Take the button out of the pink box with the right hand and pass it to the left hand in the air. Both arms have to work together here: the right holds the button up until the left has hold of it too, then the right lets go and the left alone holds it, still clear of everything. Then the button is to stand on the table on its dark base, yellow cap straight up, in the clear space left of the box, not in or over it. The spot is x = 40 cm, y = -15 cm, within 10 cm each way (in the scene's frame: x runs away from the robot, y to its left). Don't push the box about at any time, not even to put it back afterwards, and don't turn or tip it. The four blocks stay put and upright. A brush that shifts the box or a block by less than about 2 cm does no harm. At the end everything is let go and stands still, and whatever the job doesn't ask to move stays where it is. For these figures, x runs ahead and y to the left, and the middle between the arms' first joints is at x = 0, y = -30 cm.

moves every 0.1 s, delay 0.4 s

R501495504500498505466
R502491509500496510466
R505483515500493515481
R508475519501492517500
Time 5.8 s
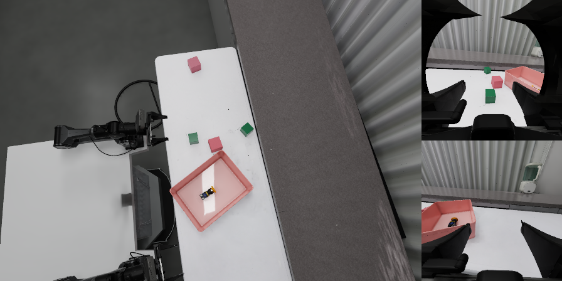C573 R477768212597512523524491403100 L455768349599510509509495401100

R512475523500492519500
R514477525500493520500
R517481528499494520500
R519484530498494520500
R521488533496495520500
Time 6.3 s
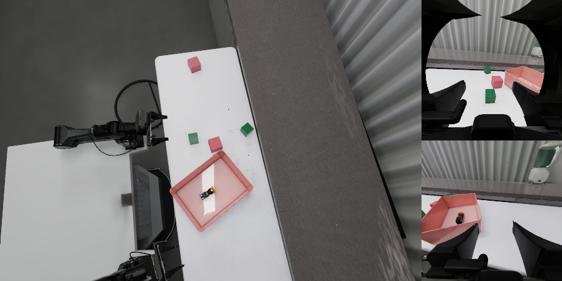C573 R478766217590531530533494406066 L455768349599510509509495401100

R522491534495495520500
R521495536494496519500
R519499537493496518500
R513499527495498513500
R512502525494498511500
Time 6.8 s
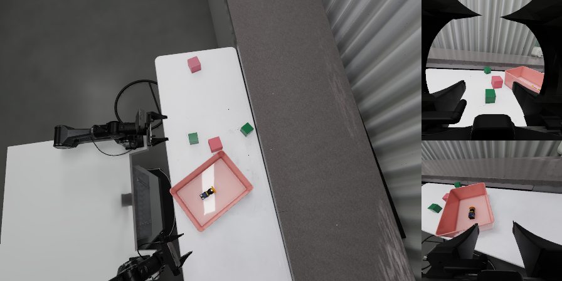C573 R484762230572559536543503410066 L455768349599510509509495401100

R512503528493498511500
R511503527494498511500
R509506527493498510500
R507509528492498510500
R506509530492498511500
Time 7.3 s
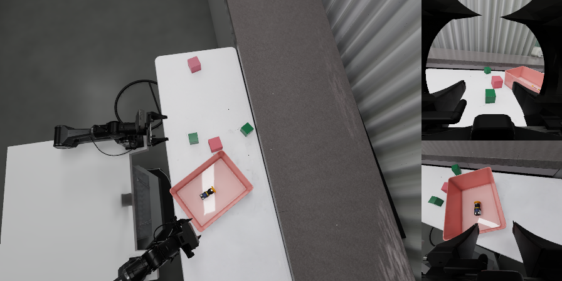C573 R491766244553578533547505412066 L455768349599510509509495401100

R504511528491499510500
R502512526490499509500
R500511523491499508500
R499502513493500505500
R498499508494500504500
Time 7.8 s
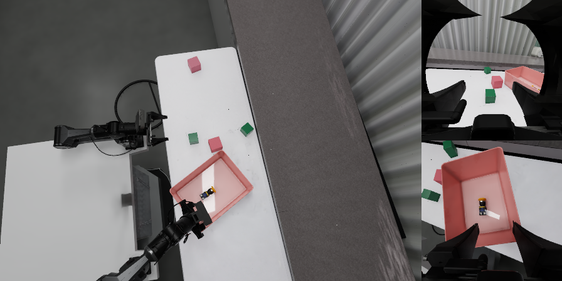C573 R495774259537589525550504413066 L455768349599510509509495401100

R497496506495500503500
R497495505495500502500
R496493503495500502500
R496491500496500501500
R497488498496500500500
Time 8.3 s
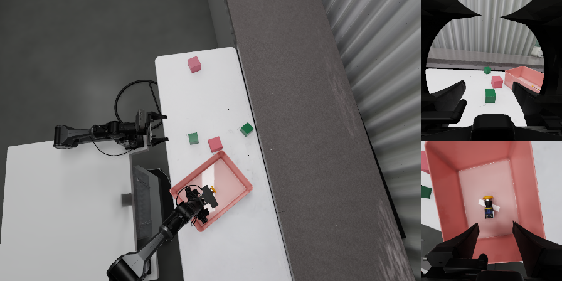C573 R496784269526595516551501414066 L455768349599510509509495401100

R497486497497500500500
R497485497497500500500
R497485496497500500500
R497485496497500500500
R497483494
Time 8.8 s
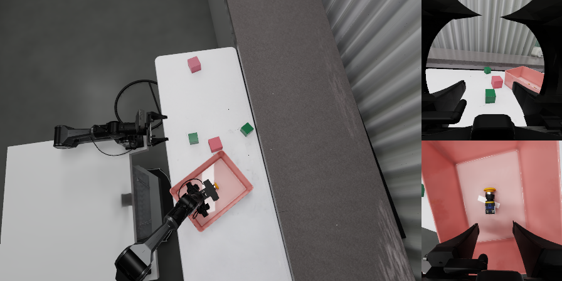C573 R496790274521597512552499414066 L455768349599510509509495401100

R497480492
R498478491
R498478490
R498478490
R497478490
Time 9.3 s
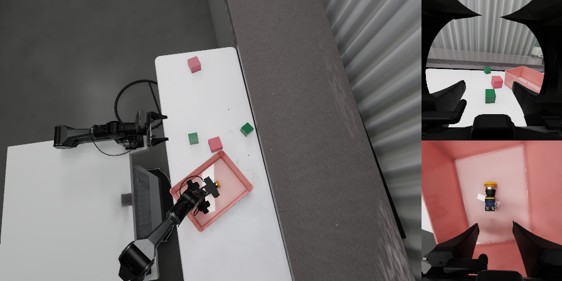C573 R495792276519598510552498415066 L455768349599510509509495401100

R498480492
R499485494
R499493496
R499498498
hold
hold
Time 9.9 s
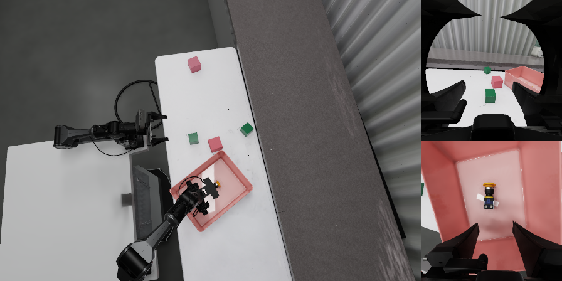C573 R495788274520597509552497415066 L455768349599510509509495401100

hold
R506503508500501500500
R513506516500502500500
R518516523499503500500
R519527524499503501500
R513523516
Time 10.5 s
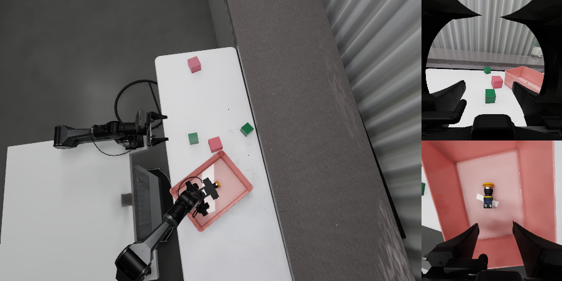C573 R495787274521597509552497415066 L455768349599510509509495401100

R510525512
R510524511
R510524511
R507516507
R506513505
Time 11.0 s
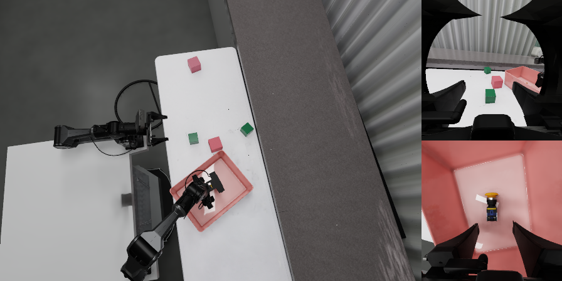C573 R501794281520598506549496413066 L455768349599510509509495401100

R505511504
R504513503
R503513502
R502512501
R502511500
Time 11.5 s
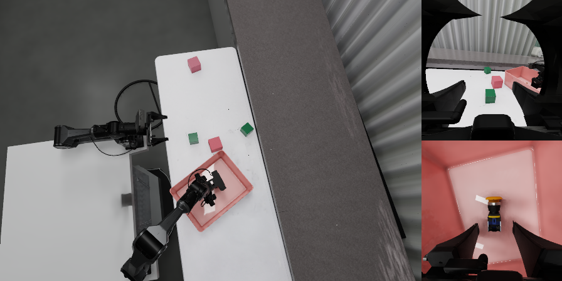C573 R503802284520598506549496413066 L455768349599510509509495401100

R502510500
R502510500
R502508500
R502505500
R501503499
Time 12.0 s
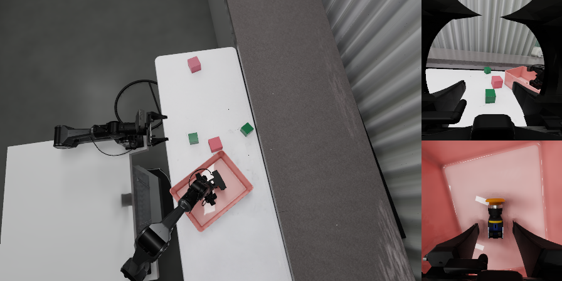C573 R503806284520598507549496413066 L455768349599510509509495401100

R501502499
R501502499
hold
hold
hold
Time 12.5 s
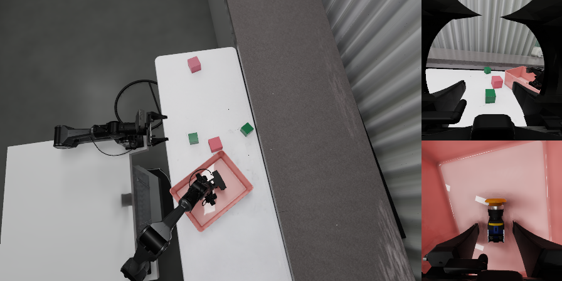C573 R503809285520598507549496413066 L455768349599510509509495401100

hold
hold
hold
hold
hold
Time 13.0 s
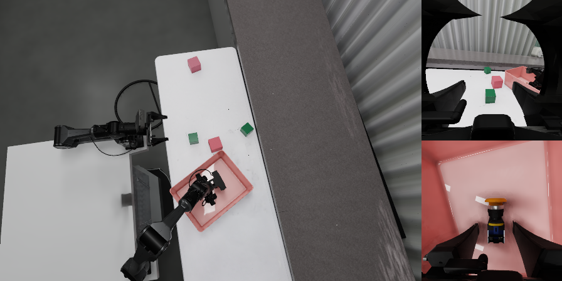C573 R503809285520598507549496413066 L455768349599510509509495401100

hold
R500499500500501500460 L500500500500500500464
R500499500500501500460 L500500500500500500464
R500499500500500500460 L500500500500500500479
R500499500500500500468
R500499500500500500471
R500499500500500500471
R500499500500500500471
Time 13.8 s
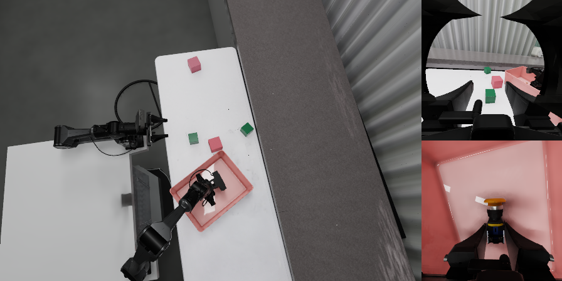C573 R504809284521598507548496413030 L455768349599510509509495401066

R500486501503498496490 L502495497498501504500
R501473501507496493490 L504489494495503509500
R501461503511493489490 L508482490493504513500
R502454505513491487490 L511476487491505514500
R503465505511493489490 L509480488493505511500
R503465506511492488490 L512480485492506512500
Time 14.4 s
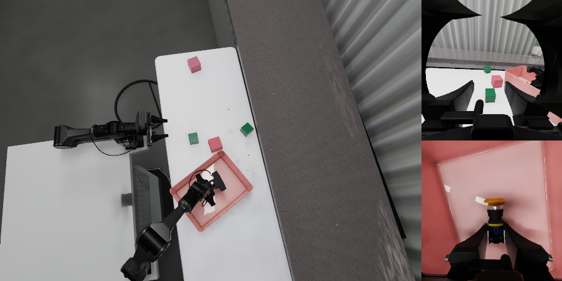C573 R503808284522597508549496413030 L455768349599513509509495401065

R502462506512491486490 L515479482491507515500
R502458508514490483490 L519477478490509517500
R503456510515489482490 L520477475489509517500
R502459511515489481490 L521478473489510517500
R502461512514488481490 L522480471489511517500
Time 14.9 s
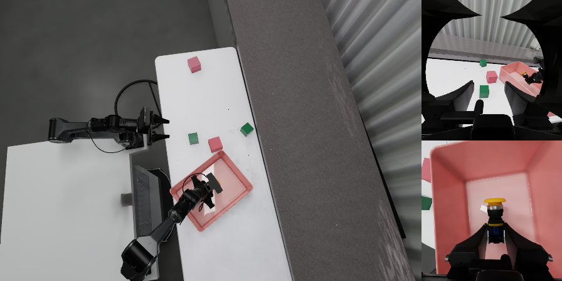C573 R503792284533591524556502417030 L458761345595532501505487401065

R501464514514488480490 L523481468489512517500
R500466515514488479490 L523482467489512517500
R499469516514488479490 L523484465489513517500
R497471518513487479490 L522485463489514517500
R495474521512486478490 L521487461489515517500
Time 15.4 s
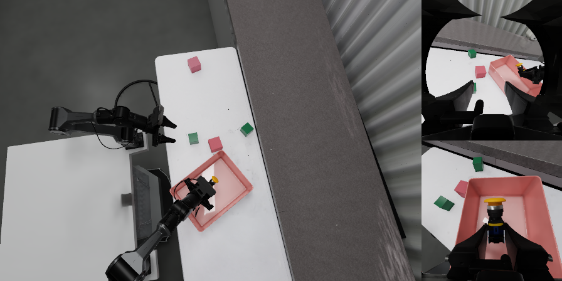C573 R502777285546577544568501427030 L467753336583553485499474403065

R493476522512486478490 L520488460489515516500
R495481519511490484490 L509489469492511511500
R495483519510491485490 L506489470492511509500
R494484519511492487490 L504489470491511509500
R494484520511492486490 L504489470491512510500
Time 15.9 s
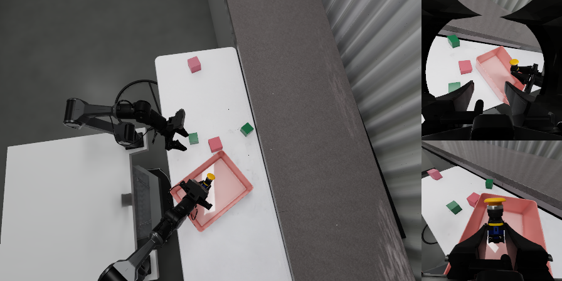C573 R501769287554559560578491438030 L479750326564569467494461408065

R496485517510494490490 L498489475492510507500
R497486517509495491490 L495488477493509506500
R497488516509495492490 L493487477493509505500
R496489516509495491490 L493487477493509505500
R496491516509495492490 L491486478493509504500
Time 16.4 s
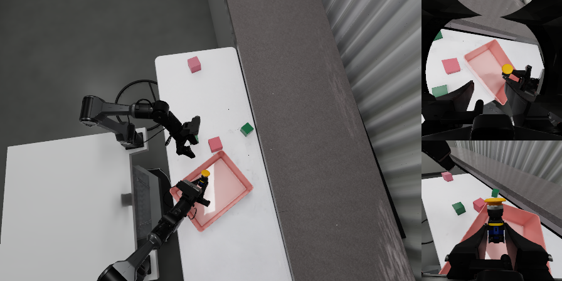C573 R498768291554546570583481448030 L487750318550575456491454412065

R497491515508495493490 L490486479493508504500
R497491515508496493490 L489485479493508504500
R497491515508496493490 L489485479493508504500
R498491514508497494490 L488484480494508503500
R499490512508498496490 L486484482494507502500
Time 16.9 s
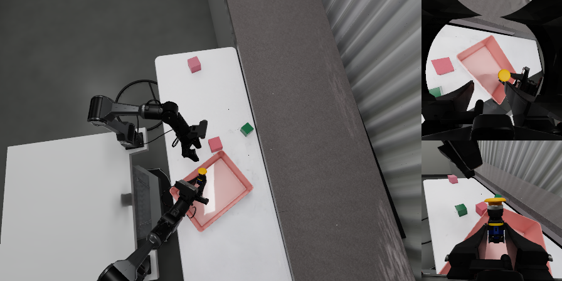C573 R496767293554540574584476452030 L491751315542576451490450414065

R501489511508499497490 L484483484494506501500
R501490510507499498490 L483483485494506501500
R501490510507499498490 L483482486495506501500
R501490510507499498490 L483482486495506500500
R501490509507500498490 L483483487495505500500
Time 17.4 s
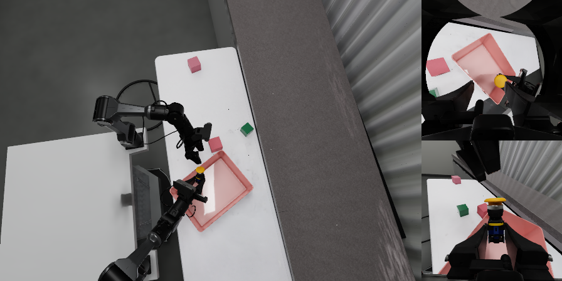C573 R495767294553536577585472455030 L493752312538577448489448415065

R501490507506500499490 L485485489496504500500
R502492504504500499490 L489488493497503499500
R502494502 L493492496
R501496501 L497497498
hold
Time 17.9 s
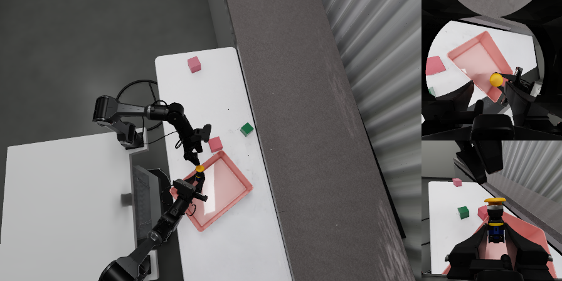C573 R495767296552533579585473455030 L491750310536576445487446417065

hold
hold
L503508493
L506513488
L507513488
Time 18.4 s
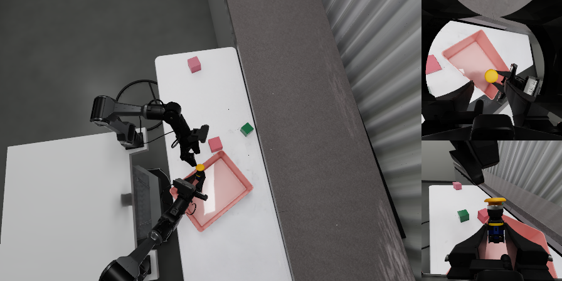C573 R495765297553530579585474454030 L489747309535574443485444418065

L509515490
L509516492
L509517493
L509515494
L508514495
L507512495
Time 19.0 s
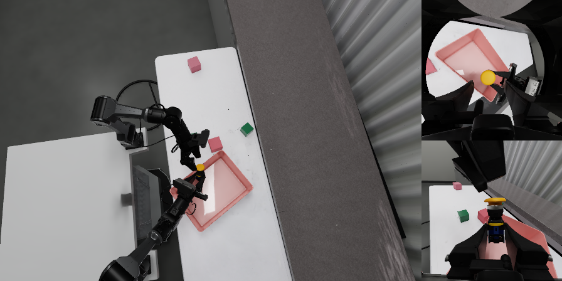C573 R495765297553530580585474454029 L490750304535574442483445419065

L507512496
L507512496
L506511497
L505509499
L504507500
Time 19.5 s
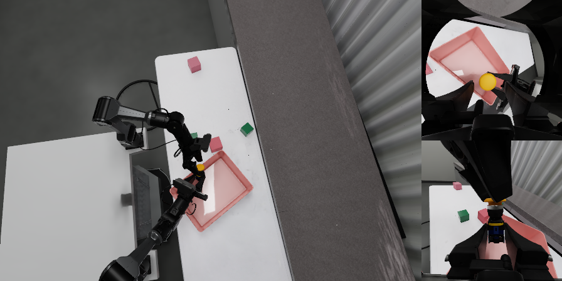C573 R495765297553530580585474454029 L491753301535574442483444419065

L504506501
L504505501
L504505501
L503505501
L502503501
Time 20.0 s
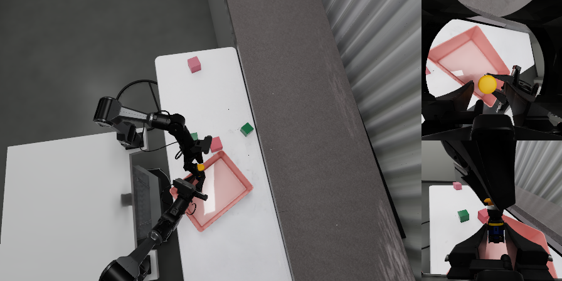C573 R495765297553530580585474454029 L492755300535574442483444419065

hold
hold
hold
L500500501500500500460
L500500501500500500460
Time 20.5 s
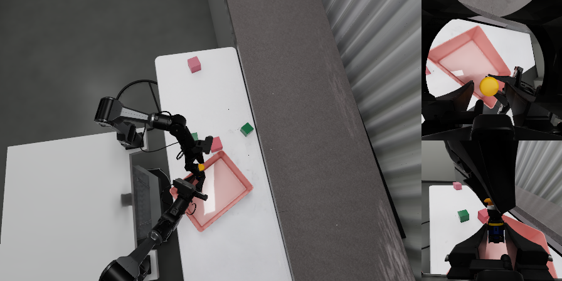C573 R495765297553530580585474454029 L493756300535574443484444418065

L500500501500500500460
L500500501500500500463
L500500501500500500463
L500500501500500500463
hold
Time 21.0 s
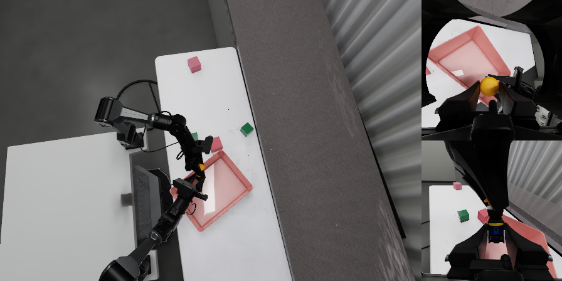C573 R495765297553530580585474454029 L493756300535574443484444418038

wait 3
R500500500500500500540
R500500500500500500540
R500500500500500500535
R500501500500500500515
hold
hold
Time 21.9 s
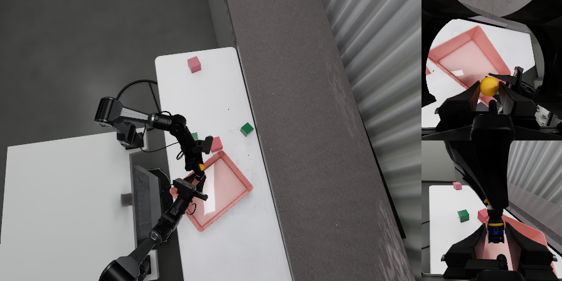C573 R495765297553530580585473454046 L493756300535574443485444418038

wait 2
R494497489
R489493479
R485491468 L499499513503498497490
R485493461 L498499526505496494490
R489498467 L498498528506495493490
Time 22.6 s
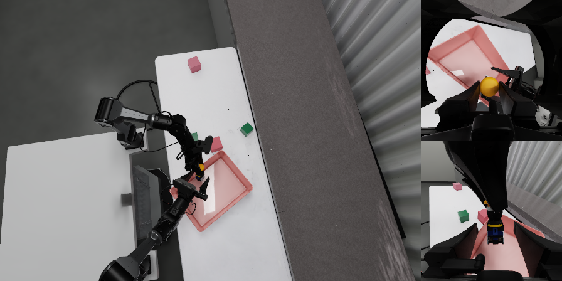C573 R495764297553530580585473454071 L493757300535574443485444418038

R491503465497501502500 L499495535509495489490
R493506462497501502500 L500494540511495486490
R494509465497501503500 L500494536511497487490
R497511478497501503500 L500497537514498486490
R500510490497502503500 L500500538518499485490
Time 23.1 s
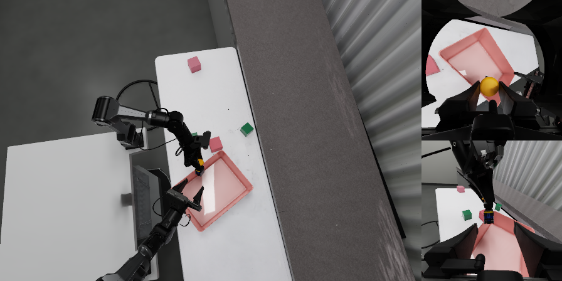C573 R489758285552526581585473454071 L492757307539575447487448416038

R502510496498502503500 L501510536521503486490
R503511496498502503500 L502517532523506488490
R503511497498502503500 L503528523522508493490
R503511497498502503500 L504536517520509498490
R503510497498502503500 L504532512516508499490
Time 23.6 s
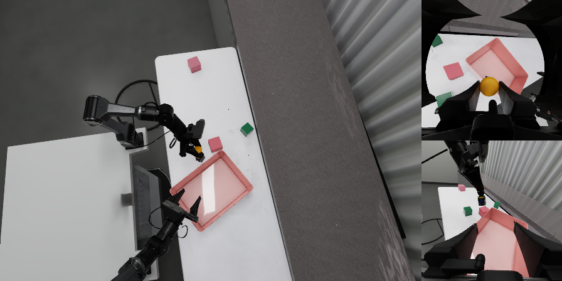C573 R486756276552527581585471455071 L490757321552576460482464408038

R503508498498502503500 L504537508514509502490
R503507498498502502500 L504541505513509505490
R502505499 L505542504513509506490
R501502500 L504531504510507504490
L503526504509506503490
